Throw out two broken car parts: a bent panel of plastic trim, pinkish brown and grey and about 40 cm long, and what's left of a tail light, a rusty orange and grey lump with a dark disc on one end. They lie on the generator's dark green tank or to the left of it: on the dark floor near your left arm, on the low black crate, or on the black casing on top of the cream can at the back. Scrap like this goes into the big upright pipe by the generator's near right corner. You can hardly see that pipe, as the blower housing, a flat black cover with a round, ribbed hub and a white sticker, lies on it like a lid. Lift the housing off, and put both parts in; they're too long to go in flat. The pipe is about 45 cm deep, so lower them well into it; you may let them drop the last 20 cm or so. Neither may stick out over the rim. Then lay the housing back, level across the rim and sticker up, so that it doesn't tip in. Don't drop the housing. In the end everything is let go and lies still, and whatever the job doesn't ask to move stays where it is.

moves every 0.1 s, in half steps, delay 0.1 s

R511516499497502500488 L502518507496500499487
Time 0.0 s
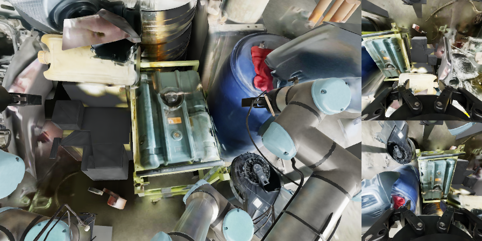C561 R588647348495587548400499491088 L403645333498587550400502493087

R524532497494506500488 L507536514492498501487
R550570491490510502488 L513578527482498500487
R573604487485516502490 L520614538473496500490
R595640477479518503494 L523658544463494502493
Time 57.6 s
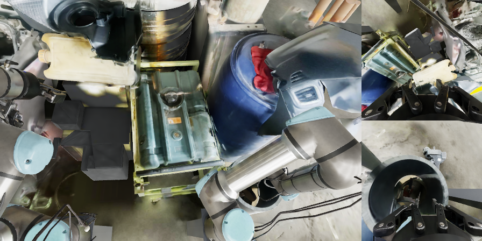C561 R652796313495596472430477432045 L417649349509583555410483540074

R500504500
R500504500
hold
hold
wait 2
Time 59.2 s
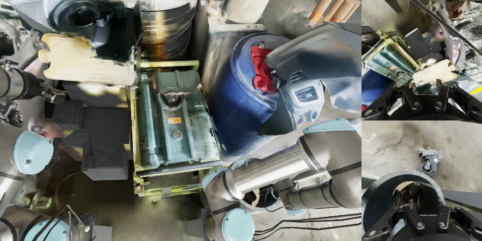C561 R662794295490597476422477441076 L417649349509583555410483540074

R551522268515536516500
R541544268518532519500
R533580277523526523500
R527608287526522522500
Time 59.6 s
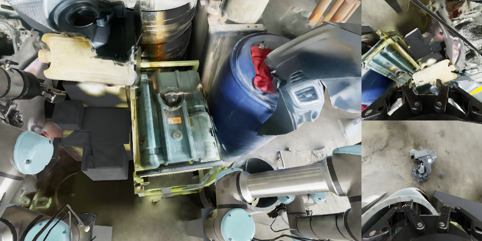C561 R669795268481597484416475452076 L417649349509583555410483540074

R525640307530516521500
R524664324530512518500
R523684342530508511500
R523698358529506507500
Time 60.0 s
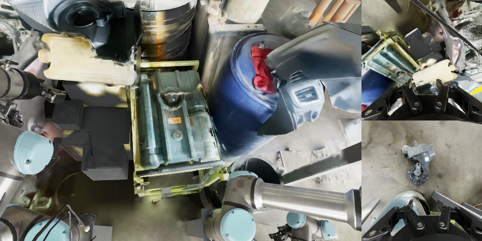C561 R672808246472596495415473456076 L417649349509583555410483540074

R522710371525504498500
R523716379522504493500
R522722387516504488500
R521724388513504482500
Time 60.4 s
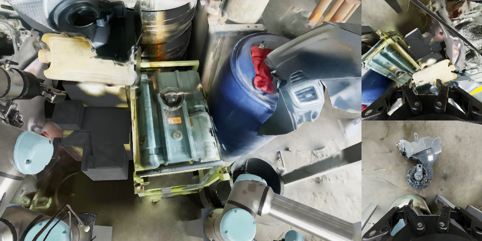C561 R676832229470595506414476455076 L417649349509583555410483540074

R519722387507504477500
R516722384502506470500
R513706381496506468500
R510692382492508464500
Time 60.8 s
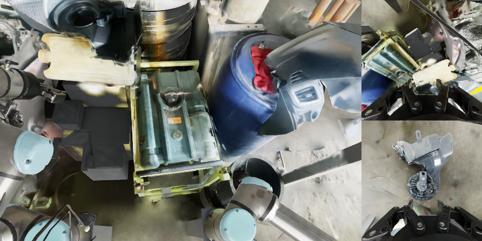C561 R679862213480597511411487456076 L417649349509583555410483540074

R506654396488508468500
R503622412488508471500
R500580439490506481500
R499548462495504488500
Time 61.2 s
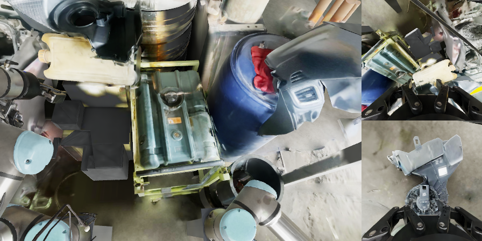C561 R680882201494599508409497459076 L417649349509583555410483540074

R500526479497502495500
R501512490
R501506496
hold
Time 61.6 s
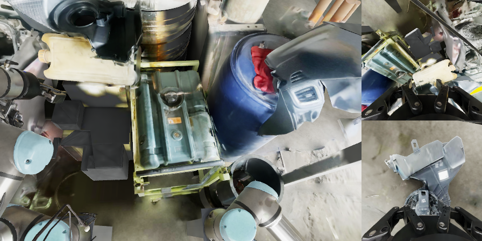C561 R680887197497600506408500460076 L417649349509583555410483540074

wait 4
R501514498
R504530498
R504552498
R504568498
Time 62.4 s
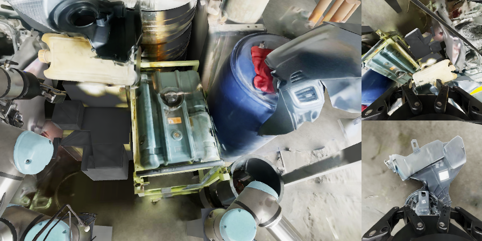C561 R680888197497600506408500460076 L417649349509583555410483540074

R502578501
R502582504
R500580506
R500574506
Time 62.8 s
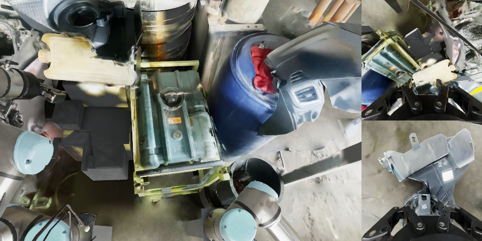C561 R681897197497600506408500460076 L417649349509583555410483540074

R499554504501500498477
R500536503501500498477
R500520503501500498477
R500510500
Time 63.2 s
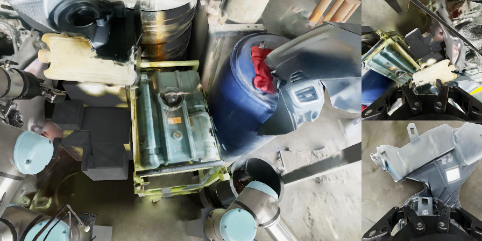C561 R680904197498600506408500460071 L417649349509583555410483540074

R500504500500500500486
hold
hold
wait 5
R500498500500500500460
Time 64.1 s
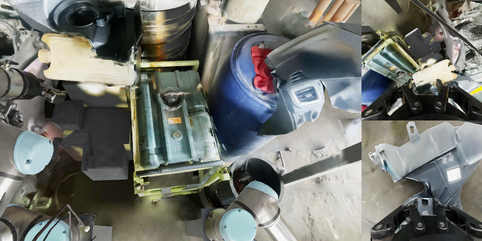C561 R680905197498600506408500460052 L417649349509583555410483540074

R500496500500500500460
R500494500500500500460
R501492498
R503492497498500499460
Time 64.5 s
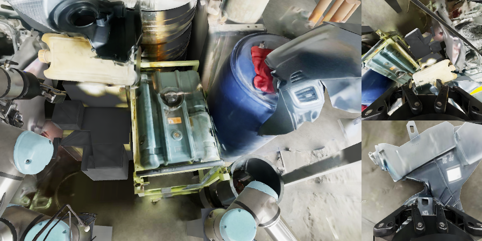C561 R680905198497600506408500460044 L417649349509583555410483540074

R504492495498500499460
R505492494498500499460
R507492492
R507494492
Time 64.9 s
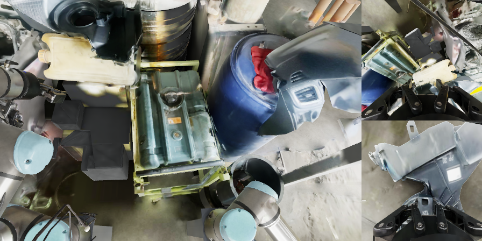C561 R680905198497600506408500460044 L417649349509583555410483540074

R507494492
R507494492
R507494492
R505494494
R505496494
R504496495
R503498497
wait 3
R501480498
R501460498
R501416498
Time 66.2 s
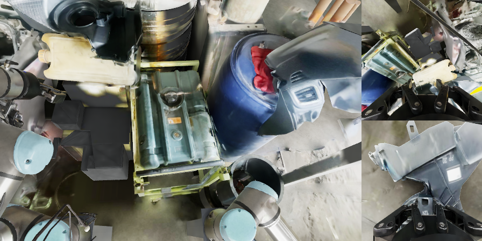C561 R680904197498600506408500460044 L417649349509583555410483540074

R501376498
R500332506
R498300511
R496280520498500499490
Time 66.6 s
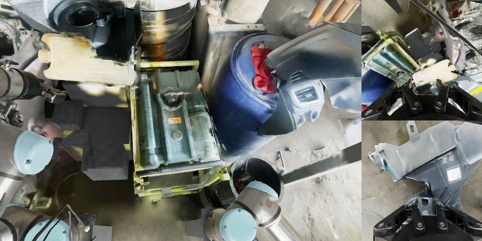C561 R681890197498600506408500460044 L417649349509583555410483540074

R495268527
R494262532496500499490
R492260533
R492260533
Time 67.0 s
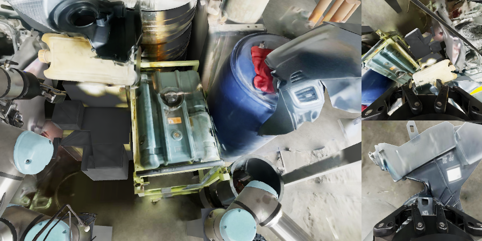C561 R681863200498600505408500460044 L417649349509583555410483540074

R491260535
R491264535496500499490
R491268535
R495290530
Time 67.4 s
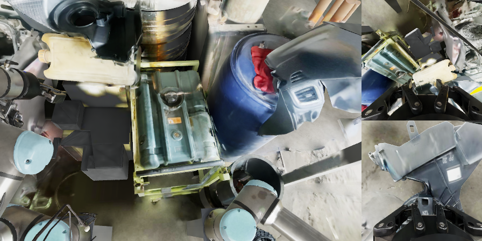C561 R680834203499600504408500460044 L417649349509583555410483540074

R499310526
R505312531
R507306538497500500490
R505304568
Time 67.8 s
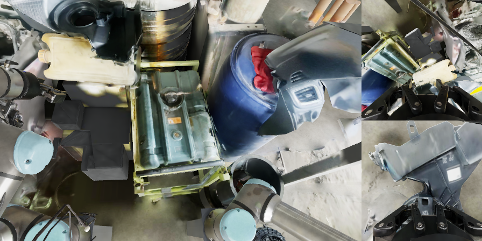C561 R680809206499600502408500460044 L417649349509583555410483540074

R500304598
R487326637
R476350670497500500490
R461388694
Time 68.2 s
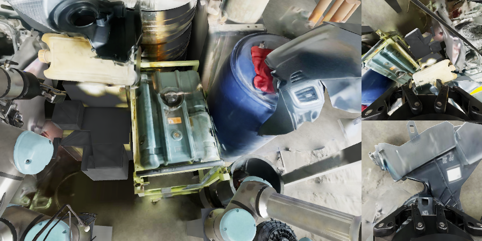C561 R681786217499600501408500460044 L417649349509583555410483540074

R450418709
R447450698
R447472685
R452488686
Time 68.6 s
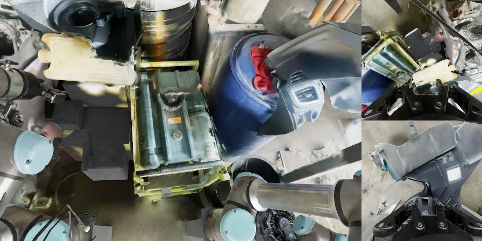C561 R676774241499600500408499460044 L417649349509583555410483540074

R456498693
R459502708
R460506722
R460506731
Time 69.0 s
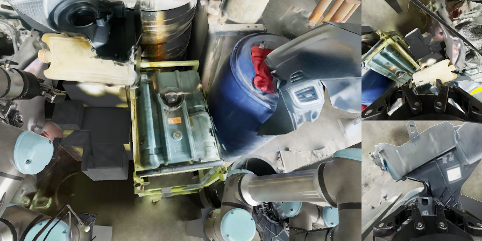C561 R671773264499600500408499460044 L417649349509583555410483540074

R459508738
R461512727
R462514717
R468532674
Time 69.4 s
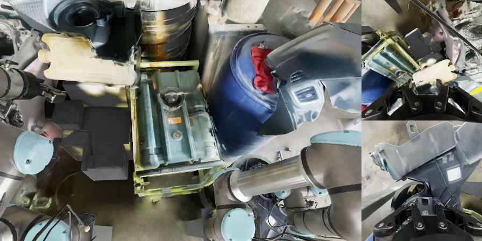C561 R667774292499600500408499460044 L417649349509583555410483540074

R475550635
R482564588
R488572553
R493558529
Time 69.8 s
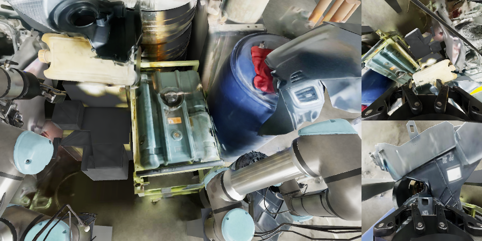C561 R664779309499600500408499460044 L417649349509583555410483540074

R495540514
R498524506
R499514504
R499508502
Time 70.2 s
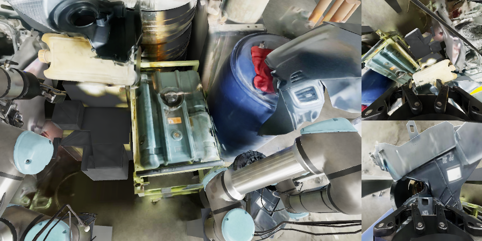C561 R663784312499600500408499460044 L417649349509583555410483540074

R499506502
R499504502
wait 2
R500514500
R500522500
